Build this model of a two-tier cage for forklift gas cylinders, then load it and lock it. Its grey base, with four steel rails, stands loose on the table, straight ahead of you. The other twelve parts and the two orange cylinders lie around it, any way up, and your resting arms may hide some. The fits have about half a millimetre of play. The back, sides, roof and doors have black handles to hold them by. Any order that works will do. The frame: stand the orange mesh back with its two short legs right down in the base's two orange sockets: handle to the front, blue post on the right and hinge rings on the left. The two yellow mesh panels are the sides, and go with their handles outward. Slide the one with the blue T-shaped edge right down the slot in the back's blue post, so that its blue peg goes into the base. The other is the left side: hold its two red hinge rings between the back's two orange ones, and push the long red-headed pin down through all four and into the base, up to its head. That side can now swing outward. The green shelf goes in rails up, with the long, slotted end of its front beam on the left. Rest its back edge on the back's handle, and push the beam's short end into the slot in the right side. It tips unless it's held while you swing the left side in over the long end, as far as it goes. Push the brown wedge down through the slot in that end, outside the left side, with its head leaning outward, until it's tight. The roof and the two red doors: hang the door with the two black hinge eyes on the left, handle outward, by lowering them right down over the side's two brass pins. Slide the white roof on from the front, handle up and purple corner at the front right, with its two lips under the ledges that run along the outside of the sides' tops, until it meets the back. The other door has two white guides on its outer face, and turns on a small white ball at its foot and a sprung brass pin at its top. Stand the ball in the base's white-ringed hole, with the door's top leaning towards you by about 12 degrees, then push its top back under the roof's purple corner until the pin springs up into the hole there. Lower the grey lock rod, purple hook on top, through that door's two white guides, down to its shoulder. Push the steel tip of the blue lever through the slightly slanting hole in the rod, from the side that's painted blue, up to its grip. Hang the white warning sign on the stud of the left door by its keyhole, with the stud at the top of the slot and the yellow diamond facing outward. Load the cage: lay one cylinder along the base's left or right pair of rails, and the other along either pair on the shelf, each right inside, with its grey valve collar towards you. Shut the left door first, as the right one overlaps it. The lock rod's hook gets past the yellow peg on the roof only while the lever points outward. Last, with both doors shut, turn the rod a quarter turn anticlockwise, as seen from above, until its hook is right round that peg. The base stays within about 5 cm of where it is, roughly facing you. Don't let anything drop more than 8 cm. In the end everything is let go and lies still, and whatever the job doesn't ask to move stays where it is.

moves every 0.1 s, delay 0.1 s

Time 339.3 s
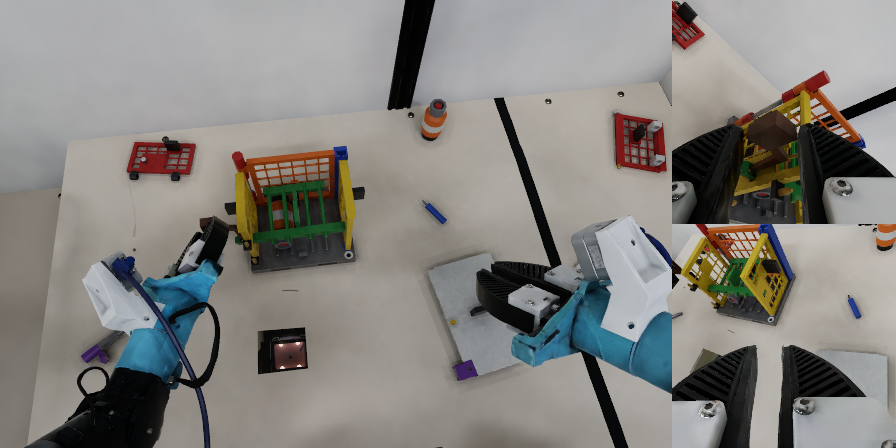C565 R537620292444561556582533547015 L455637314519526595562422509033

hold
hold
hold
hold
hold
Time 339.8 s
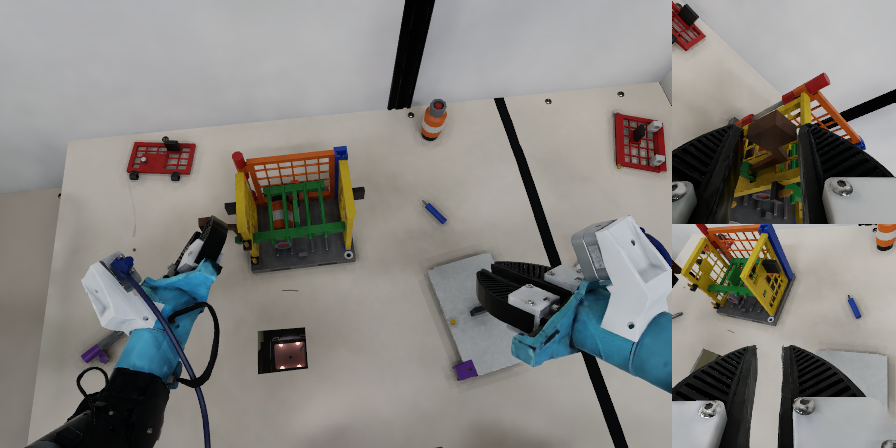C565 R537620292444561556582533547015 L455637315519526595562422509033

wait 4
L501499500
L501497500
L501496500501501500490
L501496499
L500498499
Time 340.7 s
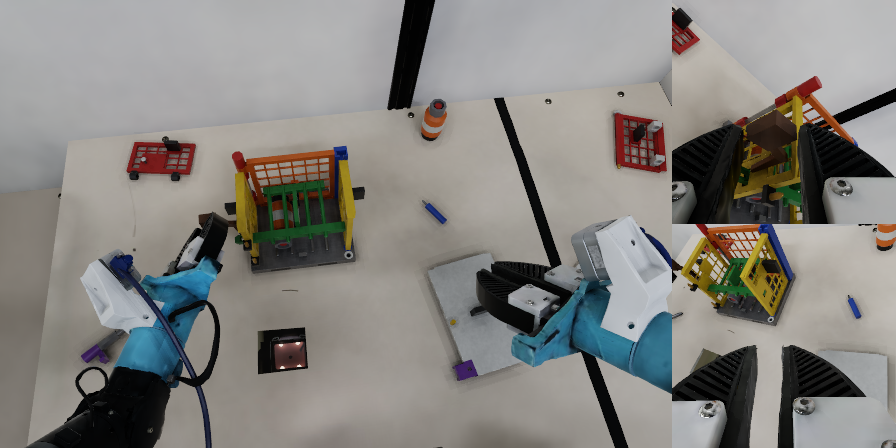C565 R537620292444561556582533547015 L455635315519524595562422508033

hold
L500502499
L500503499
L501505499
L501507498
L501507498499500500490
L501508498
L501507498
L500507498
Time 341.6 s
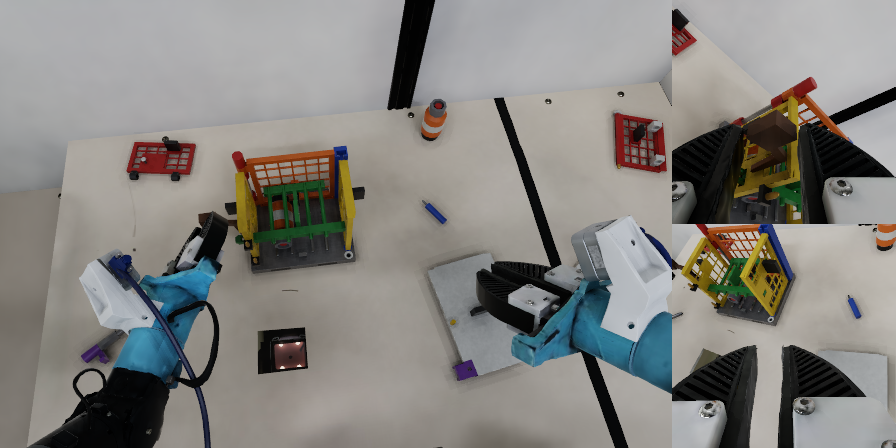C565 R537620292444561556582533547015 L456634315519524595562422507033

L500507498
L500507498
L500507498
L500506498
L499503499
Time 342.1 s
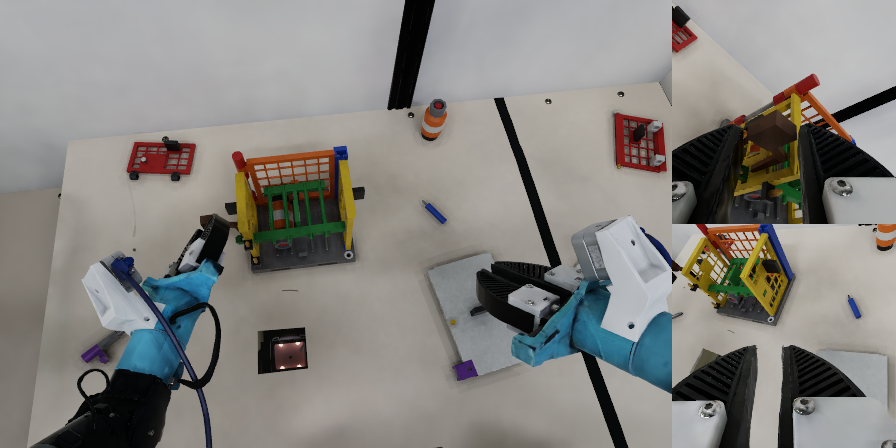C565 R537620292444561556582533547015 L456635314519524595562422507033

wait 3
L498501500
L497501501
L497501501
hold
L499501501
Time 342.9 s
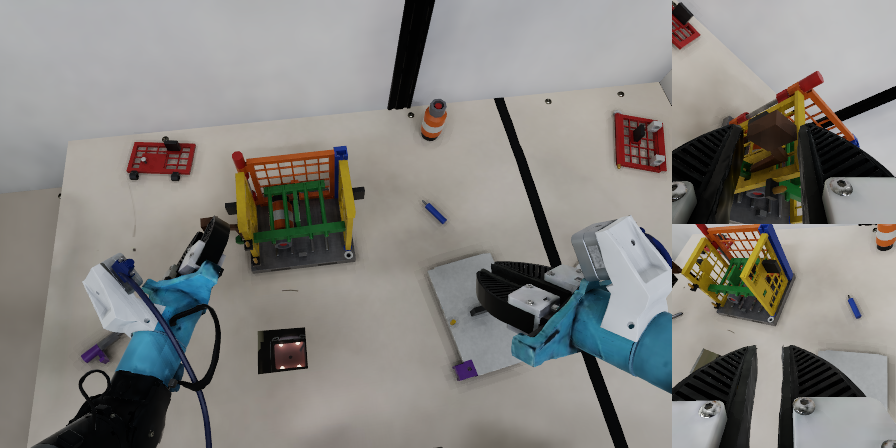C565 R537620292444561556582533547015 L456636314519524595561421508033

hold
L500503501
L500504500
L500505500
L500505500
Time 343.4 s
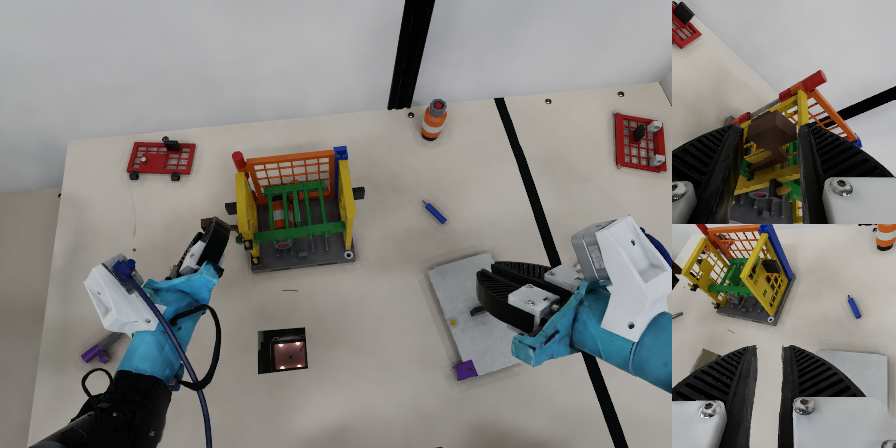C565 R537620292444561556582533547015 L455637314519524595562422508033

L500505500
L500503500
hold
hold
hold
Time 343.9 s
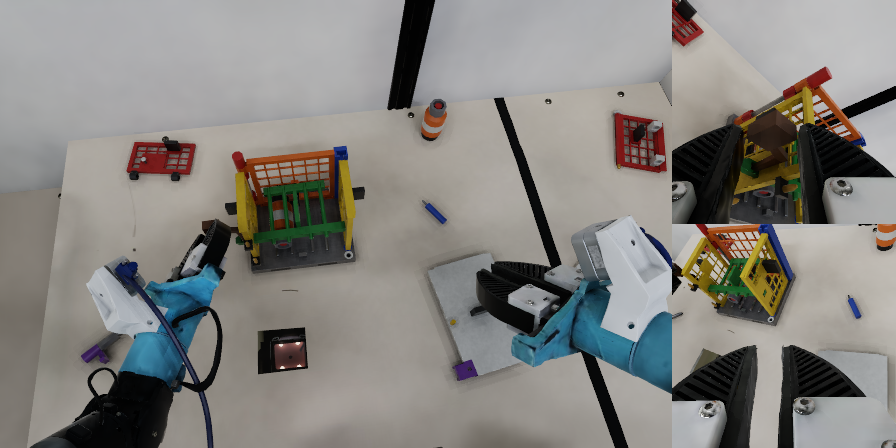C565 R537620292444561556582533547015 L456639314520524595562422507033

hold
L501504500
L502507500500499499490
L502509499
L501510499
L502510499
L502511499
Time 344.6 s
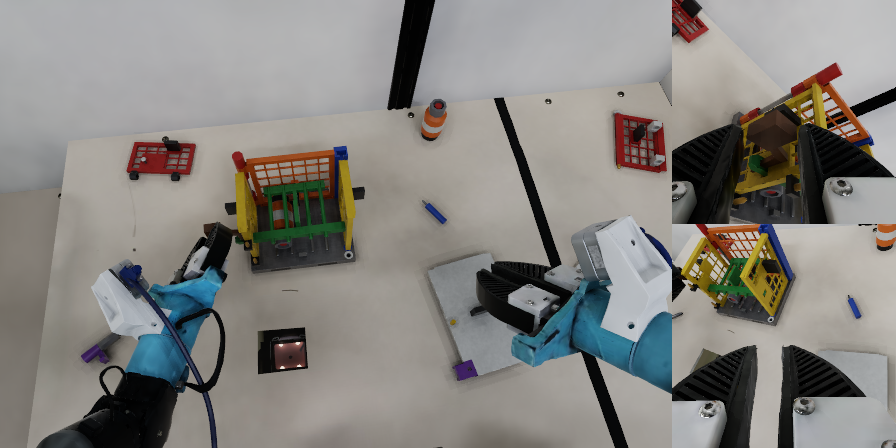C565 R537620292444561556582533547015 L455642314519524595561421508033

L502511498499500500490
L502510498497500501490
L502511497496500501490
L502514496495501502490
L503512496495501503490
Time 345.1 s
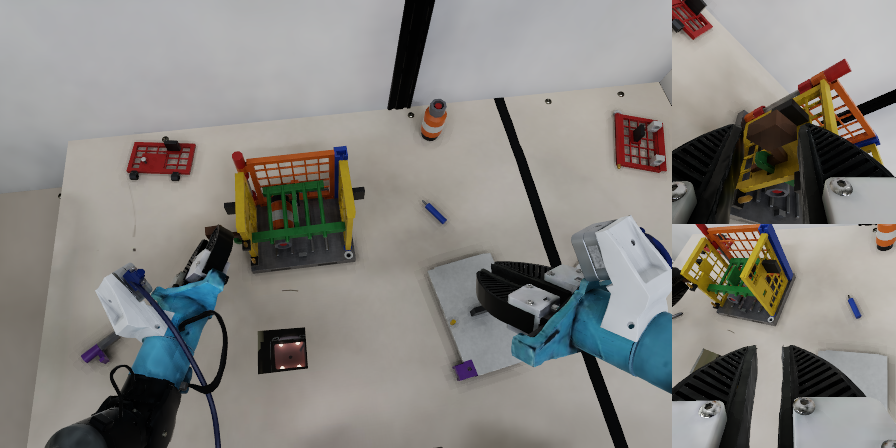C565 R537620292444561556582533547015 L455644314518524595561421508033

L503511497495501504490
L503511497495500504490
L503511497495501504490
L501513497495501500490
L499514497496501497490
L500513496495501498490
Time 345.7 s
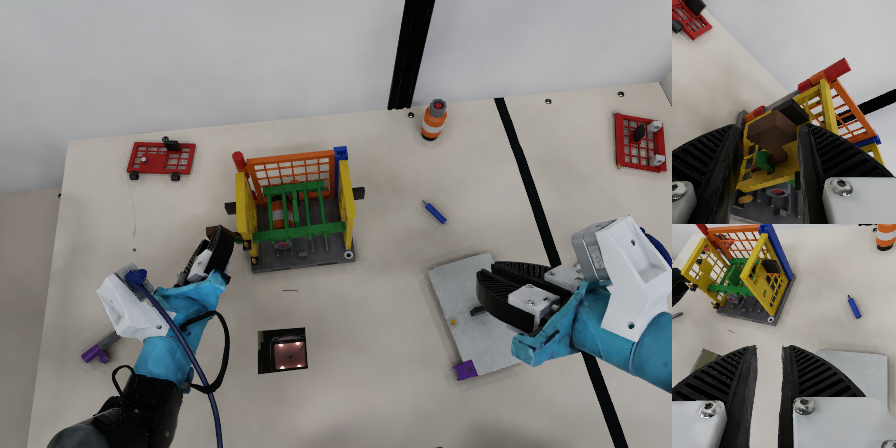C565 R537620292444561556582533547015 L456644314518524595561421508033

L502512496496501500490
L502512496495500502490
L501511496495500503490
L502511496495501503490
L501511496495500502490
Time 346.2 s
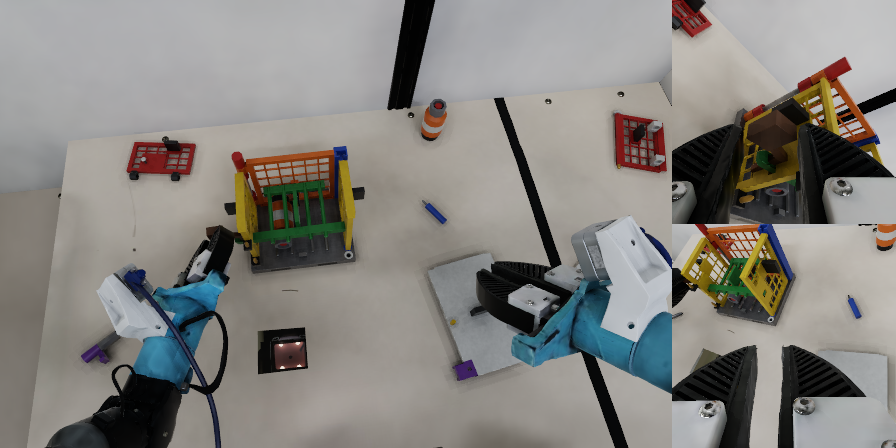C565 R537620292444561556582533547015 L456644314519523595561421507033

L501511496495500502490
L501510497496500502490
L501510497496501502490
L501509497496501502490
L501508497497501502490
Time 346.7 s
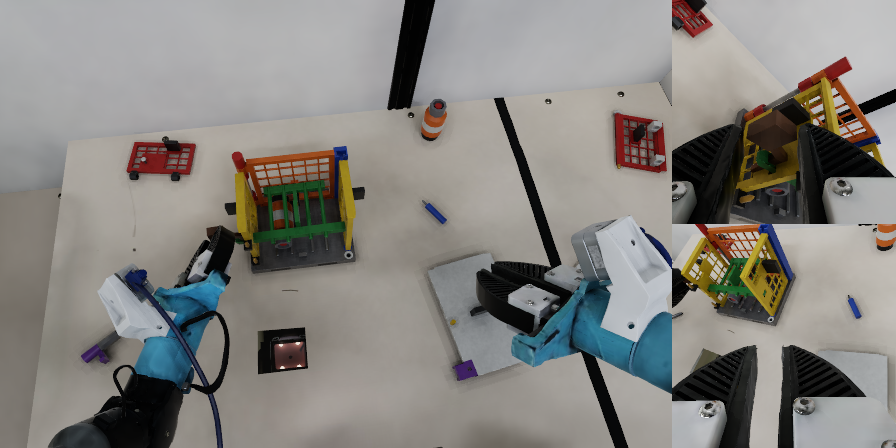C565 R537620292444561556582533547015 L456644314518524595561421508033

L500507498497500501490
L500507498
L500507498
L500505498499501501490
L501503499
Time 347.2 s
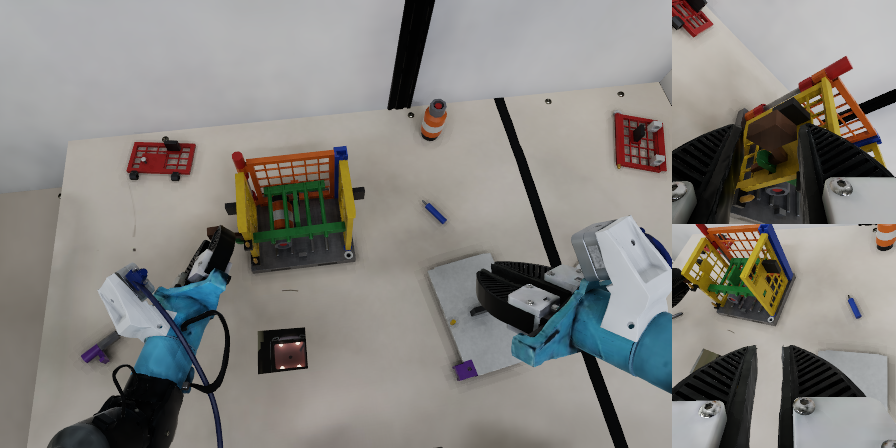C565 R537620292444561556582533547015 L456644314518524595561421508033

L501500500500500500490
L500498501501499500490
L501497502
L501496502502500500490
L501497502
L501498501
L501498501501500499514
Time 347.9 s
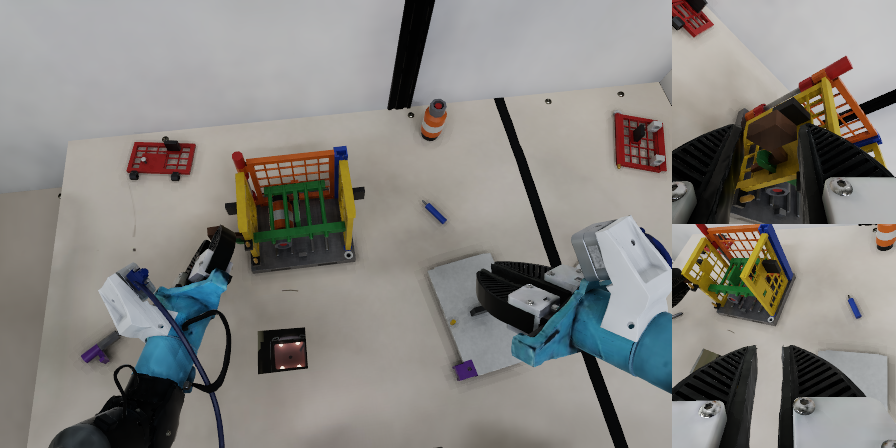C565 R537620292444561556582533547015 L456644314518525595561422509033

L500498501501500499508
L500498501501500499506
L500492503504500499500
L500492503503500499500
L500493502503500499500
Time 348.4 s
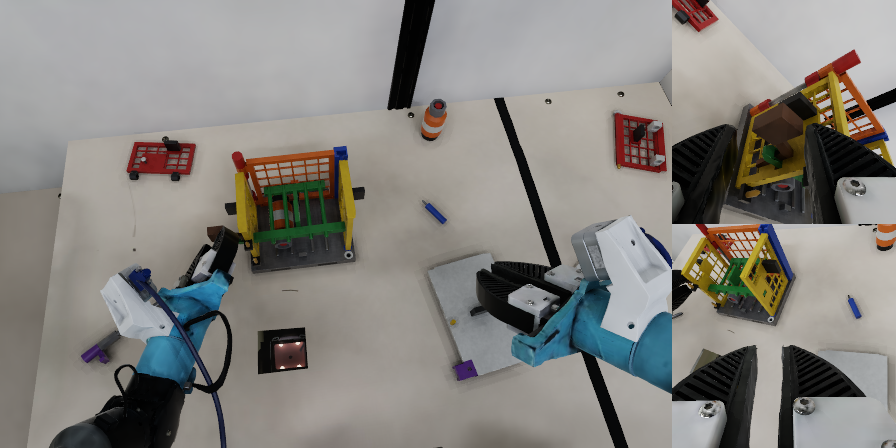C565 R537620292444561556582533547015 L456646314518527595562422510041

L499493502503499499500
L499493502503499499500
L499494502
L500495502
L500497501
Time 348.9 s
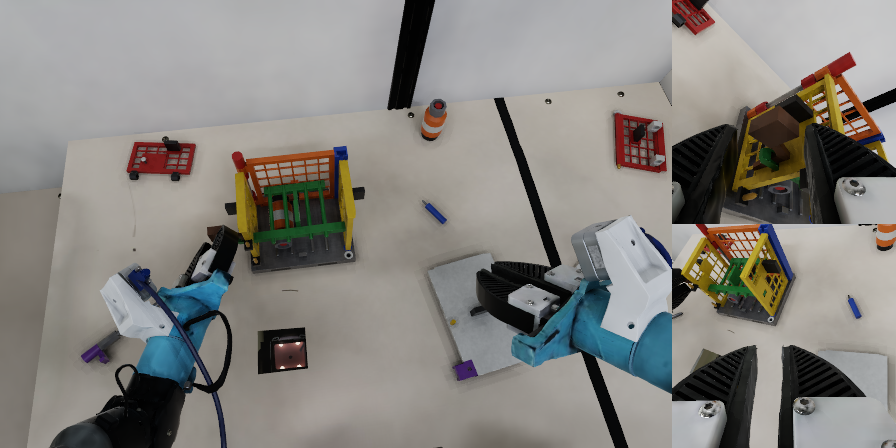C565 R537620292444561556582533547015 L456645314518525595562422509041

L500498501
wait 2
R503500506499500498500 L499498495
R506500513499500497500 L498497489
R512499526498501495511 L493496484499499501500
R517499537497503493511 L488494481498498502500
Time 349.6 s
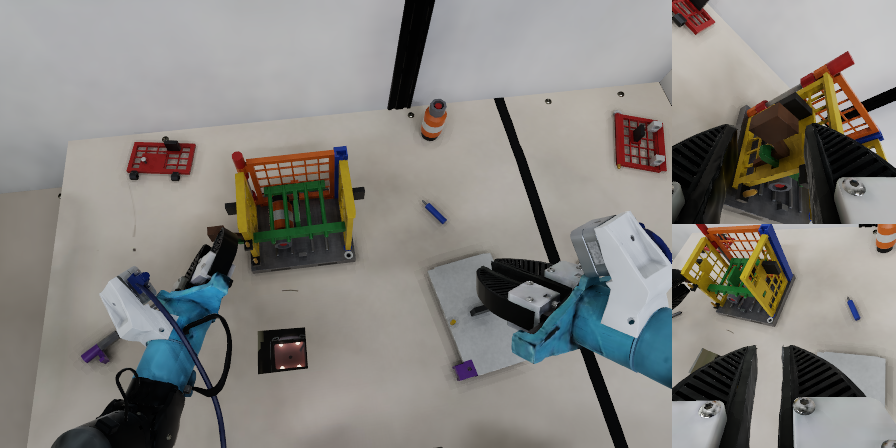C565 R538619294444561556582531548017 L456645313518525595562422509041

R516500536497504493507 L488494484498498503500
R516501538497504493511 L482496489495497506489
R515503540497504493511 L477497494493496508489
R515503542498503493507 L473497497492495510494
R514505544499503493511 L470498499491495510491
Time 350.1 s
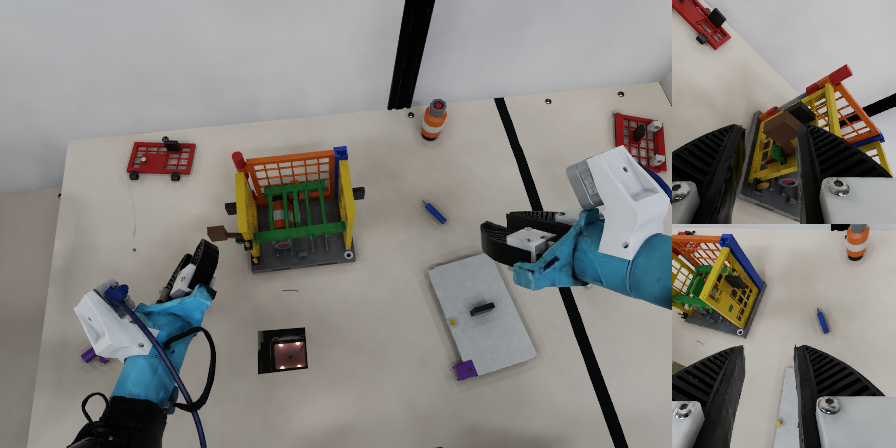C565 R543620308451569554586527544032 L450642308513529595566426514031

R513506546499503492510 L471496500490496510491
R511507545500503492506 L473495500490497509495
R509508546500503492511 L475497497489500509500
R507509546501503493511 L475500494488501509500
R506509545501503493507 L477501493488503509500
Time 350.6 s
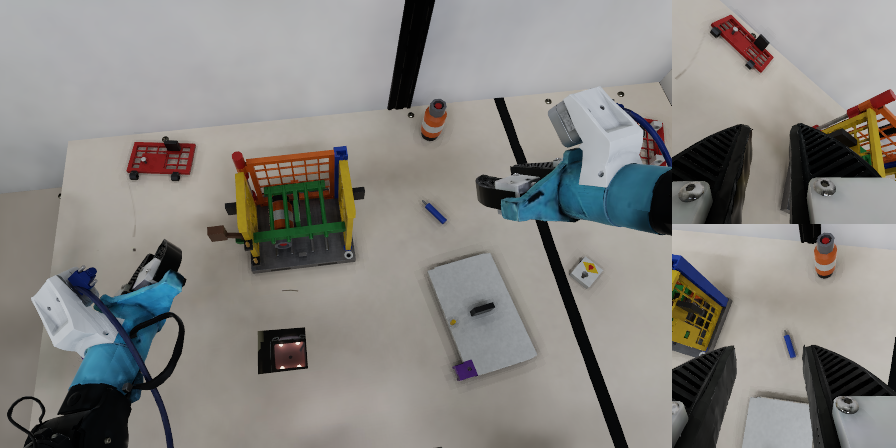C565 R546624326459574553589519541047 L438641308503543590573438527022

R504510545502503493510 L480501491488505508500
R503510546502502493510 L481499489488506507500
R502511545502502493506 L484499487489507507500
R499512545503502494510 L487496485490509506500
R497513544504501494510 L490493484491511505500
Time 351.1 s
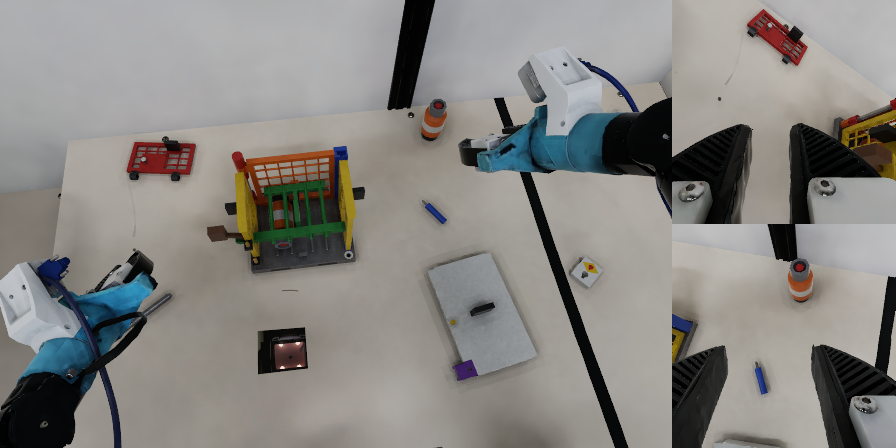C565 R546629343466577554591512540059 L429642303502557582581451532022

R496513543504501494506 L492492484492511505500
R495514543504501494509 L495488481494514505500
R493514544505501494508 L497485478495516506500
R494511536504501495506 L500485481497516505500
R495508529504501496505 L505479479499518504500
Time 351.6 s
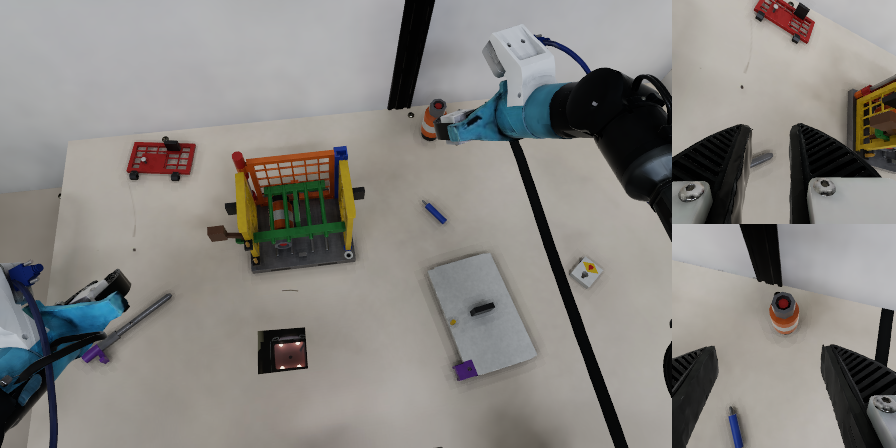C565 R543636359472578556591504540070 L424640296510566575588460524022

R496506524504501496505 L507474475500521505500
R498502518504501497500 L511470473502523505500
R500500512503501498500 L513471473503522505500
R501498507 L513476478504519504500
R502497506 L513479481504516503500
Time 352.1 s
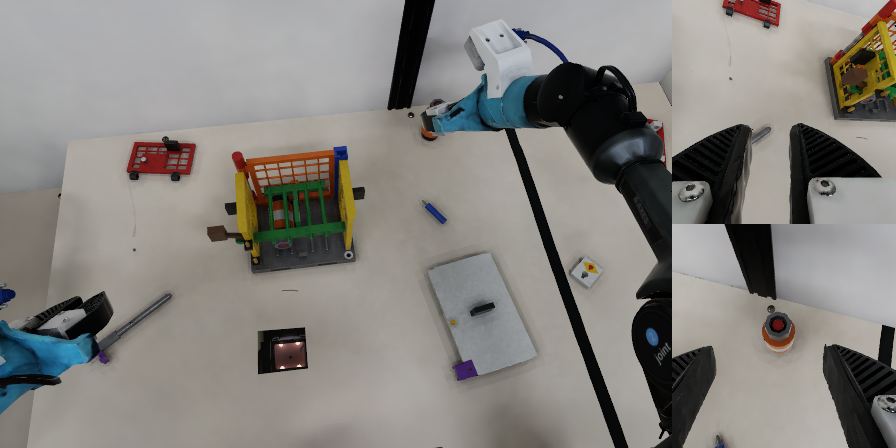C565 R541640365475578558592500540073 L426630287525566571594467498022

R502497506 L512481485504513503500
R502496506 L511482487504511502500
R501497505 L510484488504510502500
R501498503 L509486490503509501500
L508488492503507501500
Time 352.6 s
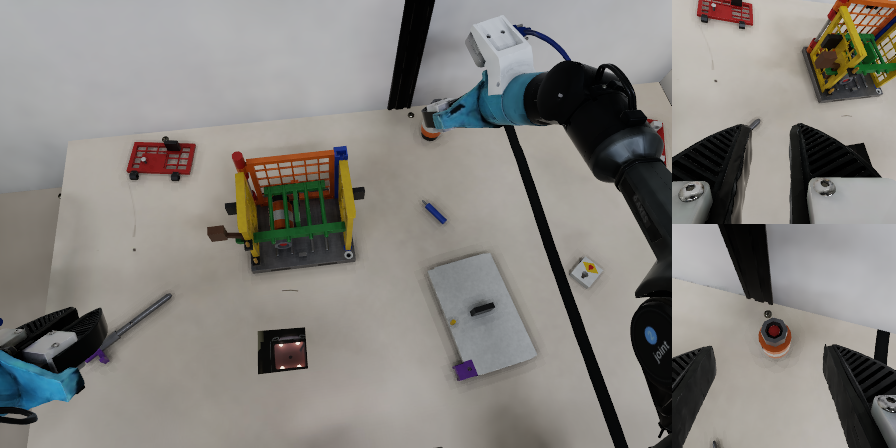C565 R541639366475577559592499540073 L428626282531565570595471486022

L508488492503506501500
L508488492503506501500
L509487492503507501500
L508489493503506501500
L507491495502505500500
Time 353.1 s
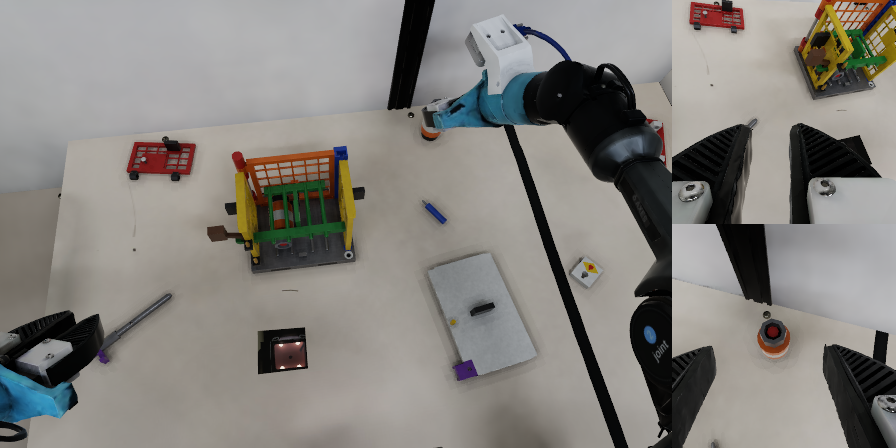C565 R541639366475577559592499539073 L429623280533564570594473480022

L506493496502503499500
L506493497501503499500
L505494497
L505494497
L504495497
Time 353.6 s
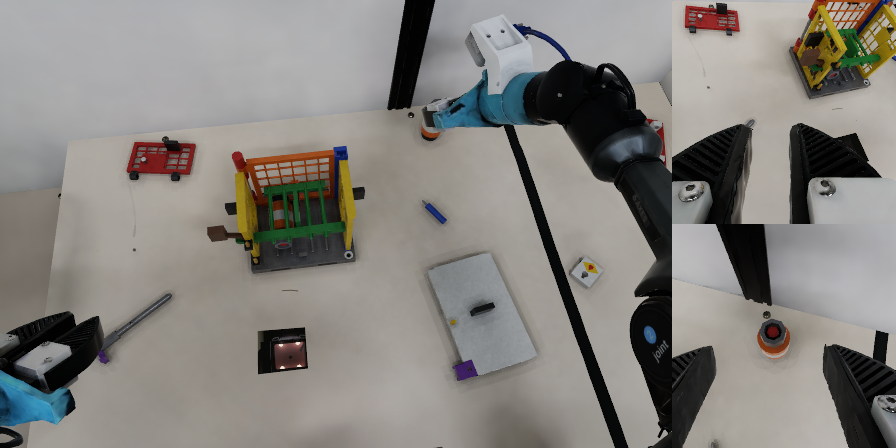C565 R541639366475577559592499539073 L429622280534563569594474477022

L503497498
L501498499
L500499500
hold
hold
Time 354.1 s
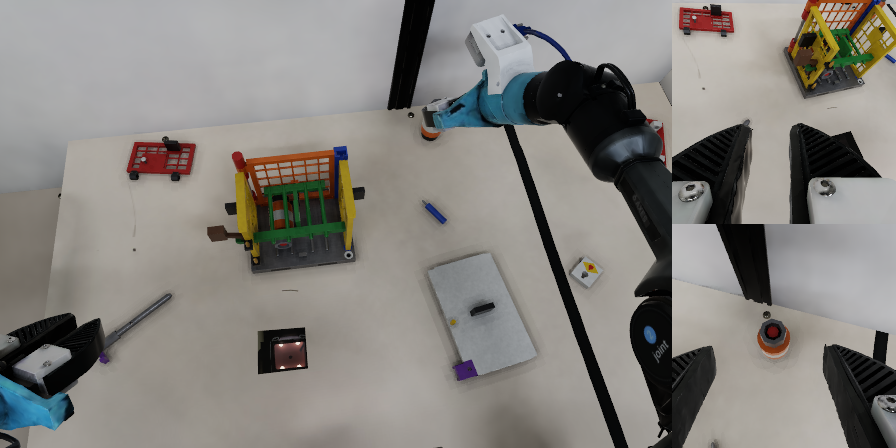C565 R541639366475577559592499539073 L430621279536563569593473476022

hold
R498503502500499500494
R497507505500499500494
R495514510500499500477
R493518514500499501480
R493513510500499501488
R493512510500499501489
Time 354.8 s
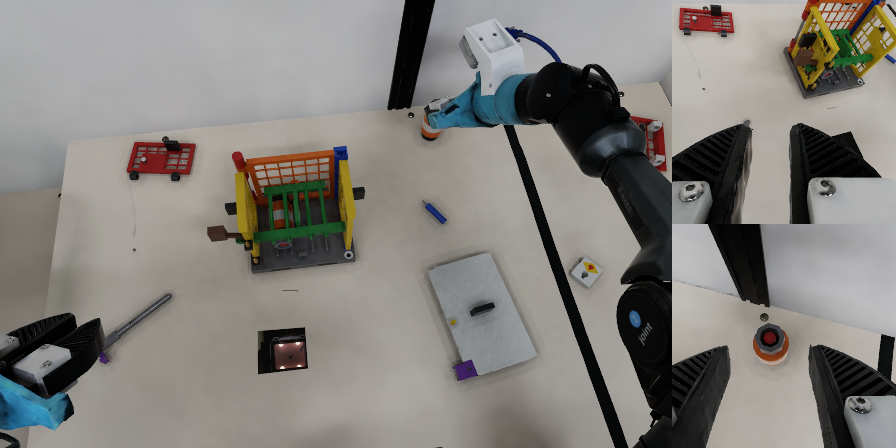C565 R541644369475577559592499540053 L430621279536563569593473476022

R493510510500499501490
R494510511501499501493
R495507507
R495506505
R495505505
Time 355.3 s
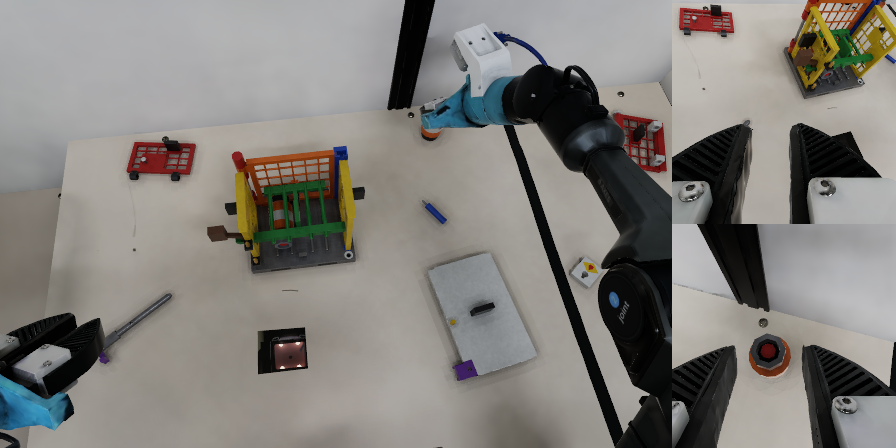C565 R539648373475577558591499540044 L430621279536563569593473476022

R495505506
R495505506
R495504505
R496504504
R496503504
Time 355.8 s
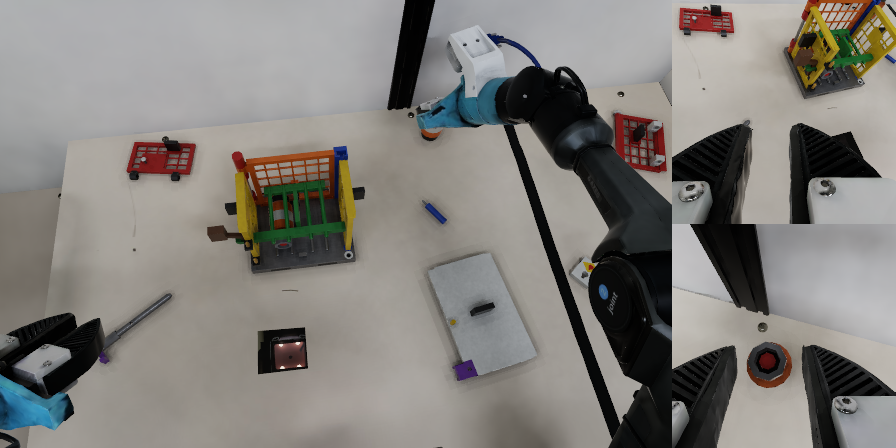C565 R538651375475577558591499541044 L430621279536563569593473476022

R496502503
R497500502
R497499501
R497499500
R497499500
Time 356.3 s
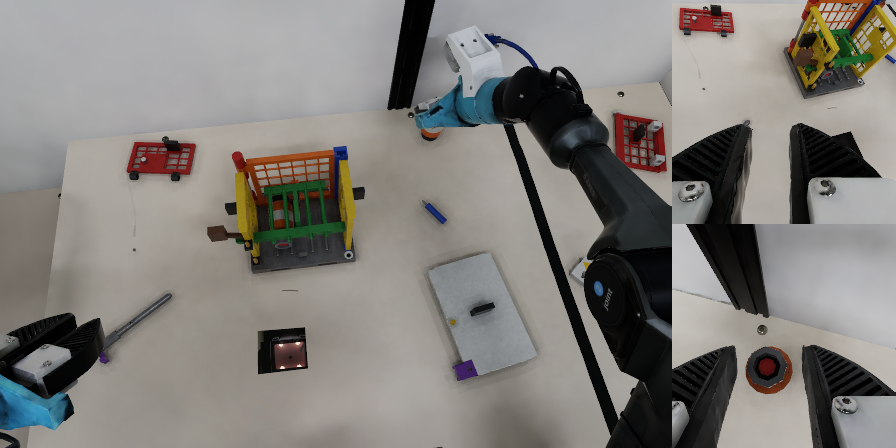C565 R538652376475577559591499541044 L430621279536563569593473476022

R498499500
hold
hold
hold
hold
R500500500500501500460
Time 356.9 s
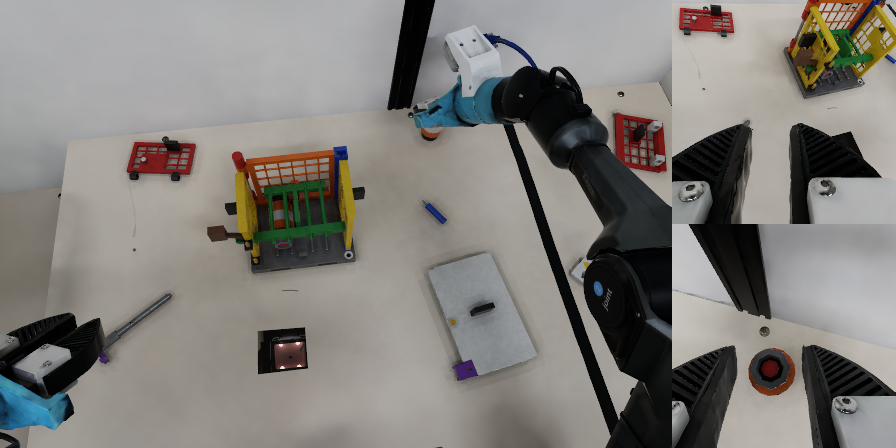C565 R537652376474577559591500541044 L430621279536563569593473476022

R500500500500501500460
R500500500500501500470
R500500499500500500474
R501500499500500499474
R501501500500500499474
hold
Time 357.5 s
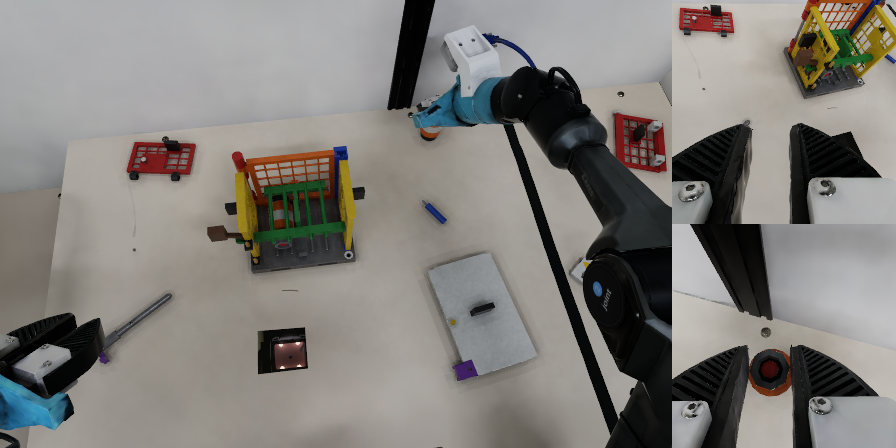C565 R537652376474577559591500541027 L430621279536563569593473476022

hold
hold
hold
R501494499
R501488498
R496480494499497498490
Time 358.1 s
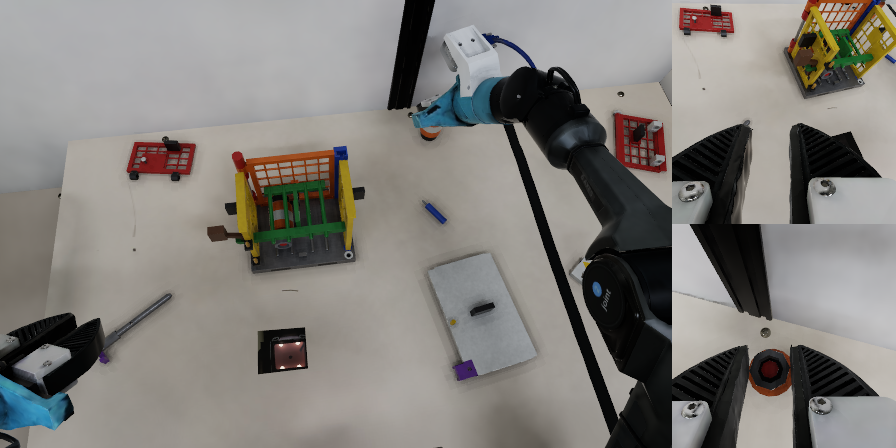C565 R537652376475577559592499540027 L430621279536563569593473476022

R490471490499494496490
R480469482500489492490
R472471475501485489490
R468477470501482487490
R469483466500480486490
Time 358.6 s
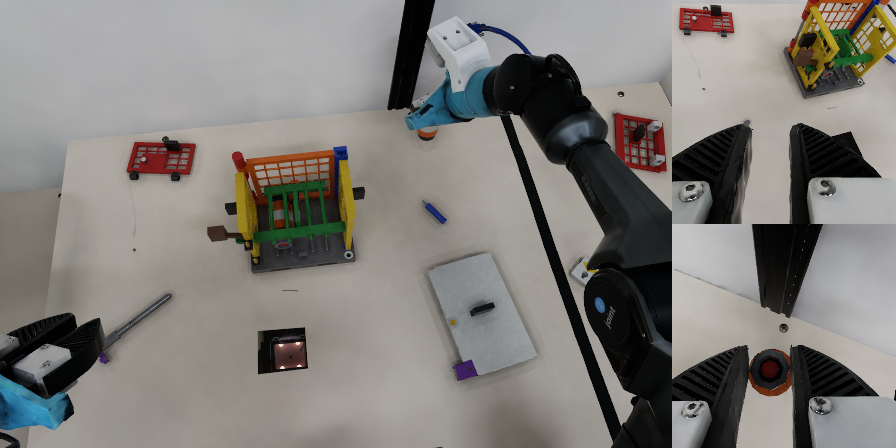C565 R531644370475580555585491551027 L430621279536563569593473476022

R481490475499486490490
R484491474499486489490
R482489471500484487490
R481486465501481484490
R479484462501479483490
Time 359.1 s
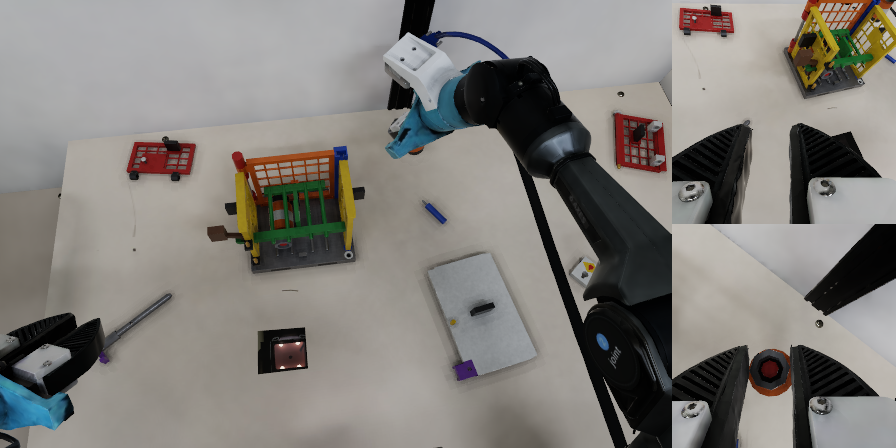C565 R522641359477584549569478569027 L430621279536563569593473476022

R482484462501480483490
R485485462501480483490
R489485462501481483490
R491485462502481482490
R494485463502481482490
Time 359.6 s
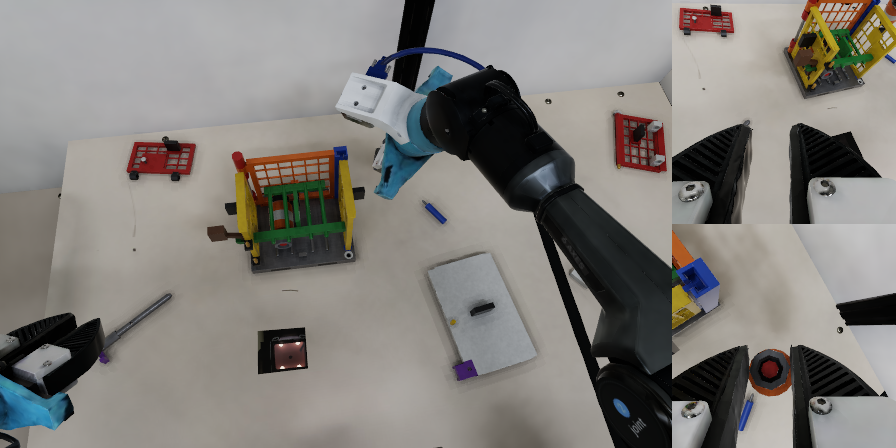C565 R514635344483588545540464584027 L430621279536563569593473476022

R496484464502481482490
R498485467503481482490
R499486469503481482490
R498490475504481482490
R497493480504481483490
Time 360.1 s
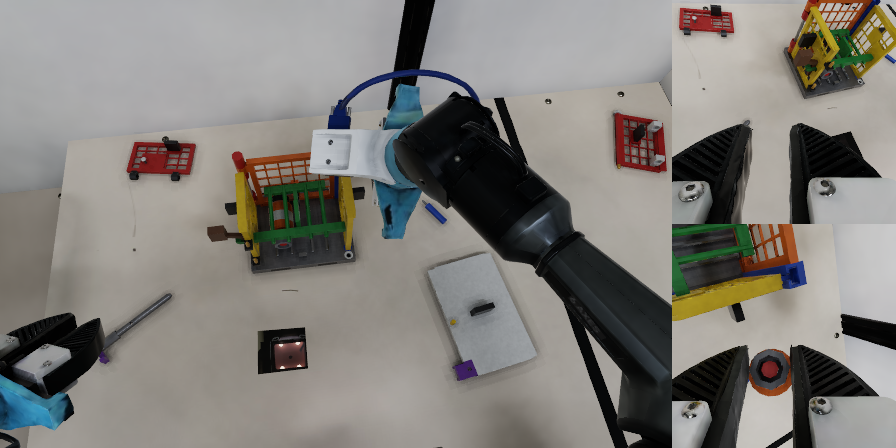C565 R511630330492588546506454589027 L430621279536563569593473476022

R496495484504481483490
R495496486504480484490
R495495487505480484490
R495495487505480484490
R495494488505480483490
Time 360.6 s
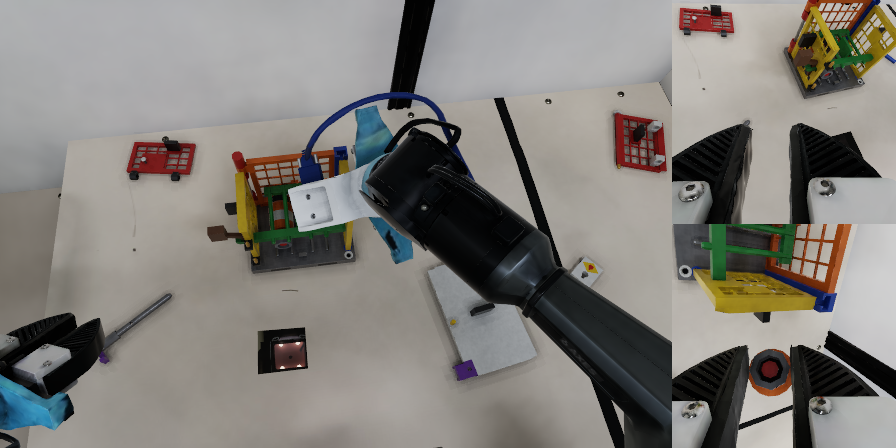C565 R507629324497586550471451582027 L430621279536563569593473476022

R495493488506480483490
R495493488506481483490
R496493488506481483490
R496492488506481484490
R496492488506481483490
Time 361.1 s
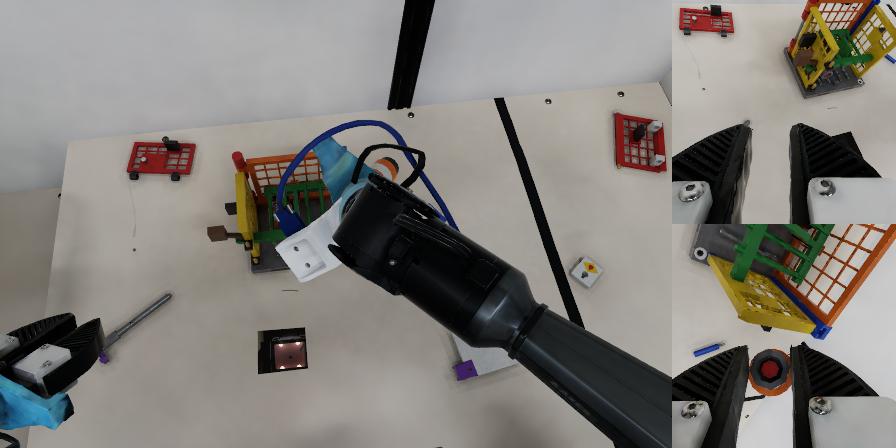C565 R503627320499582557439455565027 L430621279536563569593473476022

R496491489506481483490
R495491489506481483490
R496490489507482483490
R496490489507482483490
R496490489507482483490
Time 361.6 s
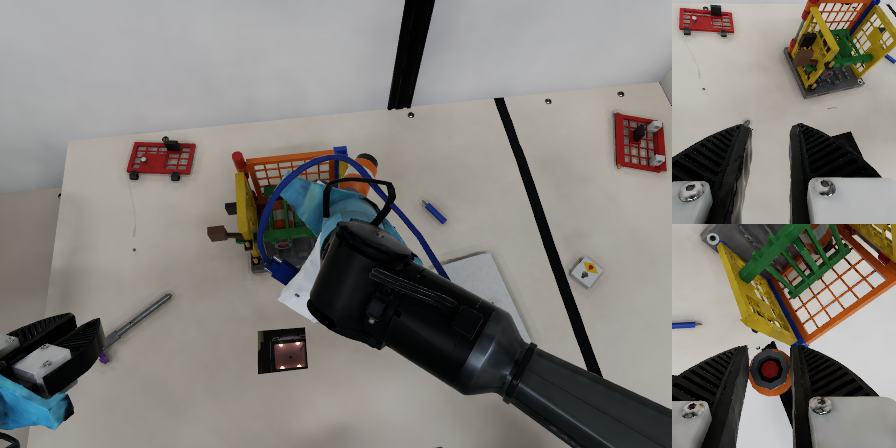C565 R499625315499577563415466540027 L430621279536563569593473476022

R496489489507482483490
R496489489508482482490
R496488489508482482490
R495494491509484483490
R495500492509485484490
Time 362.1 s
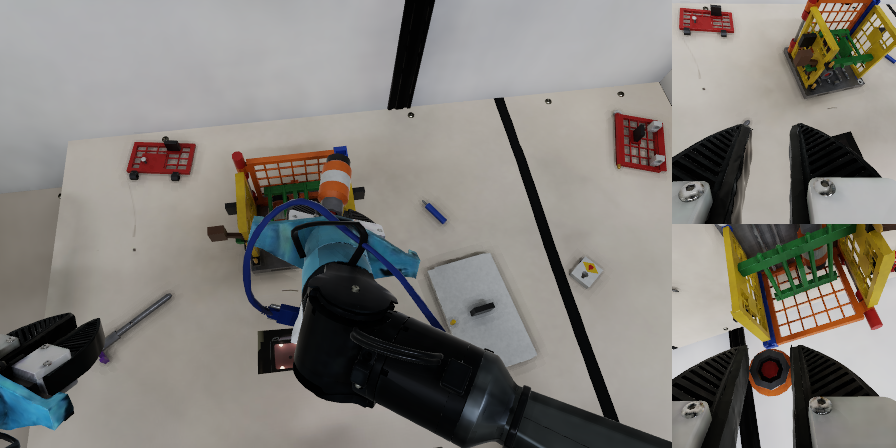C565 R495622310496571570402483511027 L430621279536563569593473476022

R496516494508488487490
R496529496507490490490
R496531497506493493490
R496534499504494495490
R497533500503495496490
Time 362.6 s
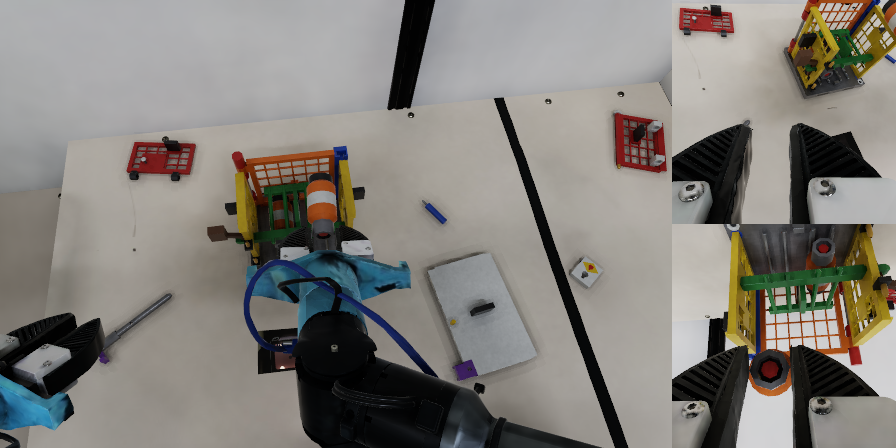C565 R493631308494565576400498494027 L430621279536563569593473476022

R498530501503496496490
R499523501502497497490
R500516506502499498490
R501512510
R502510512501500498490
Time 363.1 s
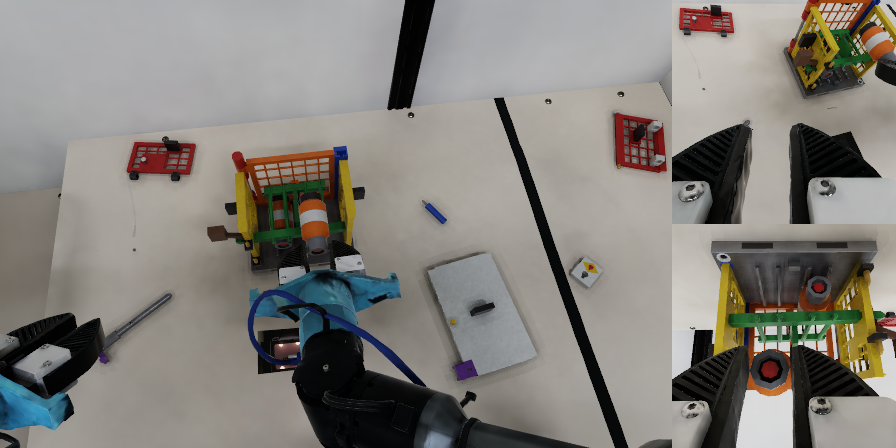C565 R491641307490564576401501487027 L430621279536563569593473476022

R504508512
R506507511
R506505509
R505504509
R505504511
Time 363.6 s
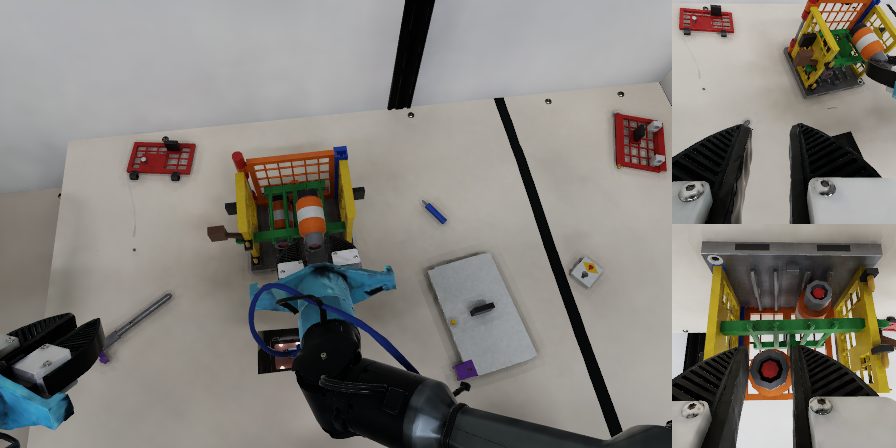C565 R490644310489564576401501485027 L430621279536563569593473476022

R504503512
R504501509
R503499507
R502497506
R503497506
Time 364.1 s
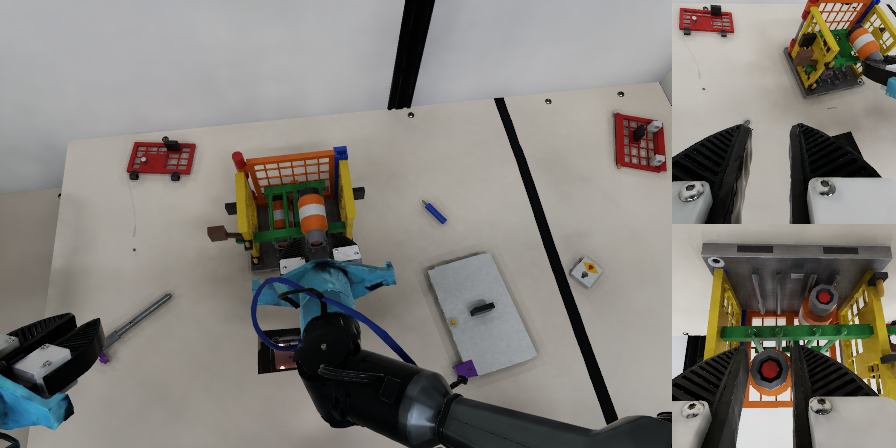C565 R490646312490564576401502485027 L430621279536563569593473476022

R503497505
R503498505
R503498504
R504498503
R504499502
R503499501
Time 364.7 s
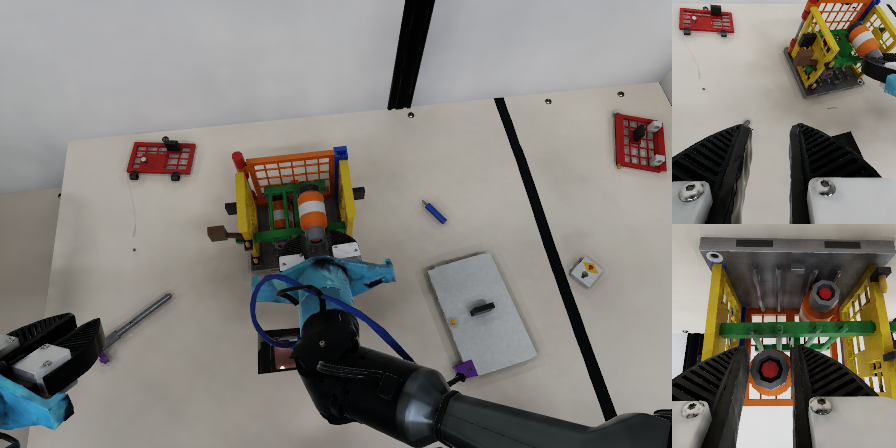C565 R490646313490564576401502486027 L430621279536563569593473476022

hold
hold
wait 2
R500502500
R500504501
R500507502501500500490
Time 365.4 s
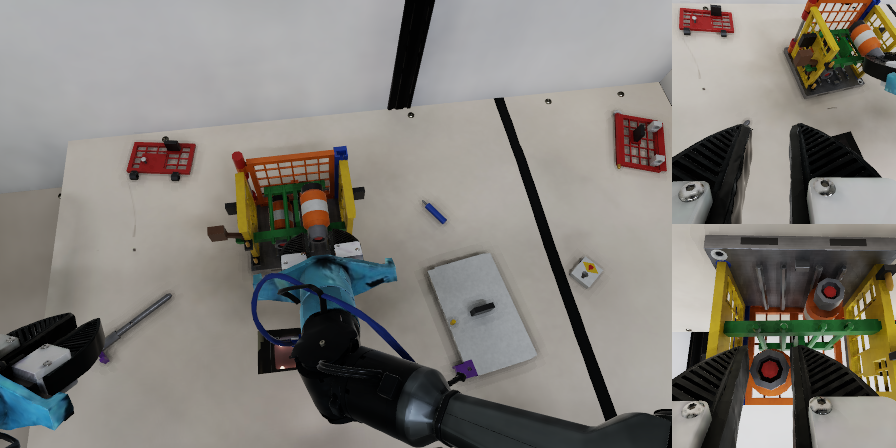C565 R491645313491563577401502487027 L430621279536563569593473476022

R500511502502499500490
R500513501
R501513500
R500511499
R500508499
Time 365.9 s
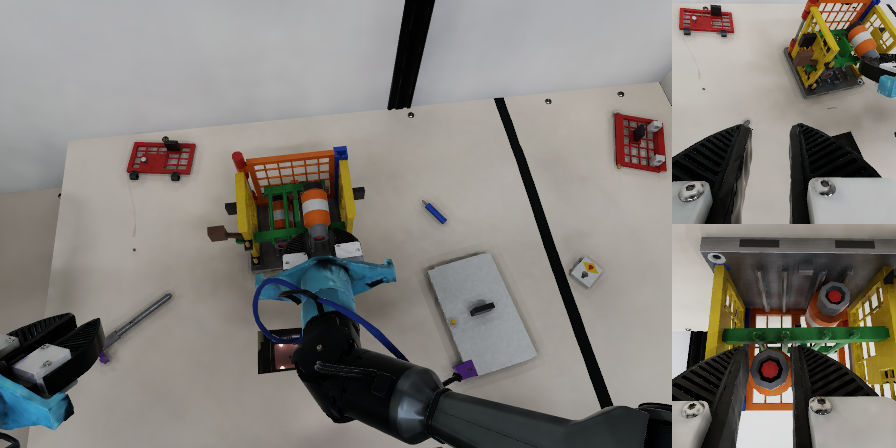C565 R491648315491561579401503487027 L430621279536563569593473476022

R500506498
R500505498
R500505497500499499514
R500505497500499499512
R500505498499499500510
